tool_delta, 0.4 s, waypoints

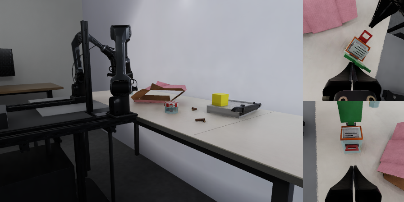R -189 213 1363, -25 64 73, 95 0 32, 0. L -240 161 1501, 18 92 -36, -62 -18 -77, 0. Camera 271, 0 18 98, 100 1 0

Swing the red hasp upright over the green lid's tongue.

R500500500500500500500 L527518514501501500500
